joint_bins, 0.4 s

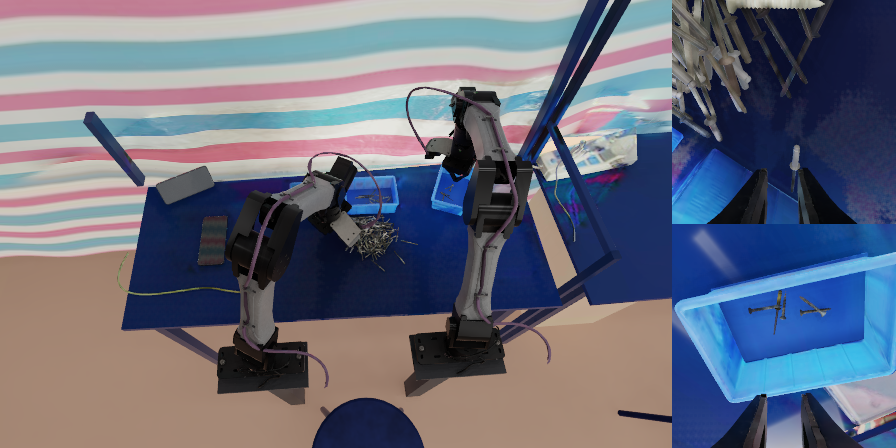R joints -7 128 116 -80 7 -61, 421 -296 112, -5 -11 -99, 82 -58 3, 17. L joints -30 113 73 -41 -6 107, 348 50 31, 20 1 -98, -68 72 -13, 15. Camera -172 44 973, 48 -1 -88, -6 -100 -2

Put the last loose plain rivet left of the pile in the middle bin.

128 128 128 128 128 128 53 128 128 128 128 128 128 46
